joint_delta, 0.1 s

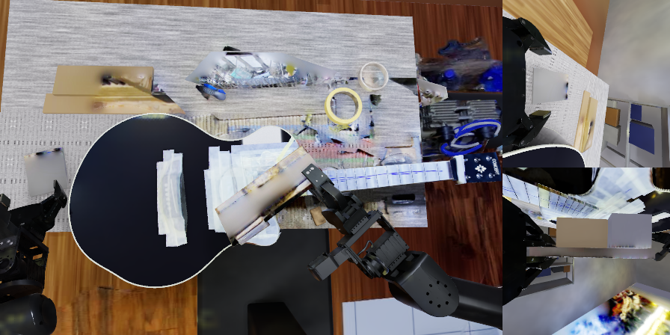R joints -14 -49 73 -131 61 35 -3, 368 17 201, 75 66 -1, 2 -1 100, 18. L joints 42 40 34 -101 50 22 -2, 352 610 60, 82 22 -54, 26 -96 1, 105. Camera 292 194 869, 13 -9 -99, 0 -100 9

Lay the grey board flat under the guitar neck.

R500500500500500500500482 L491497488513492487496499
